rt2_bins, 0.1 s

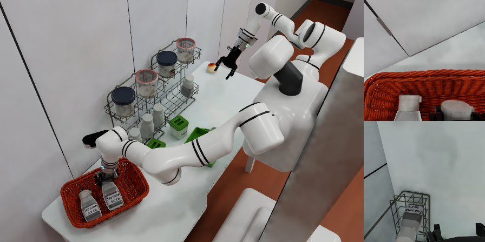R 378 -322 179, 25 50 -83, -96 1 -28, 61. L 453 397 85, 30 2 -95, -40 -90 -15, 42. Camera -144 757 1102, 39 -56 -73, -82 -58 1

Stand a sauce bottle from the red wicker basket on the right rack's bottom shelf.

0 128 128 128 128 128 128 1 128 129 130 128 128 128 90
